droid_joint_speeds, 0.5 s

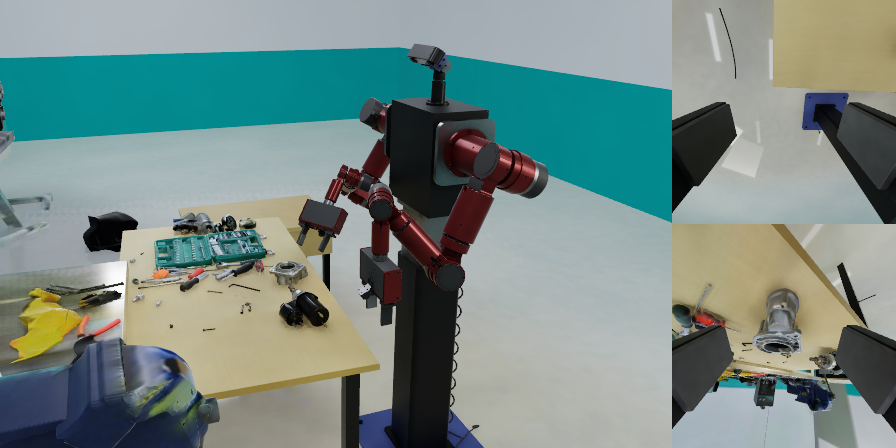R joints 118 -83 26 109 6 -82 32, 368 -156 96, 53 34 -77, -61 79 -6, 78. L joints -114 -90 105 -115 -12 138 -23, 375 429 139, -2 -3 -100, 1 -100 3, 78. Camera 941 1681 872, -32 -88 -34, -94 34 0

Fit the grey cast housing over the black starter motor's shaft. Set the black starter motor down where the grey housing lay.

[0.14, 0.02, -0.11, -0.01, 0.13, -0.13, 0.38, 0.00, 0.00, 0.00, 0.00, 0.00, 0.00, 0.00, 0.00, 0.01]
